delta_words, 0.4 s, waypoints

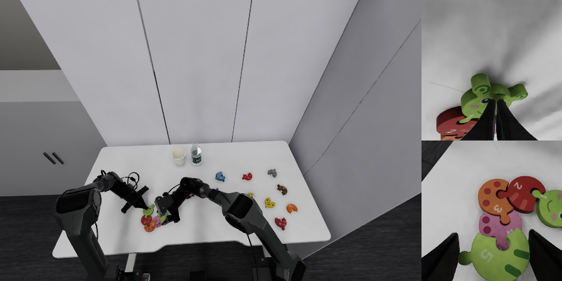R -209 830 314, -59 73 -33, -51 -2 86, 59. L -303 854 369, 52 84 -16, 66 -27 71, 0. Camera 880, 1 72 69, 100 -1 0

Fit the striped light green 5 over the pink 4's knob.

R right 1 down 7 away 3 tipnear 1 cw 1 close 11 L down 4 near 1 tipleft 1
